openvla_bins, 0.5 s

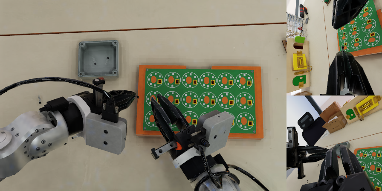R 24 11 590, -51 -82 27, 84 -41 36, 8. L -23 2 613, 76 -30 58, -8 84 53, 2. Camera 690, -8 -26 -96

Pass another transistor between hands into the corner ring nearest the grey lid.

128 128 128 128 128 128 26 137 128 127 109 164 102 0
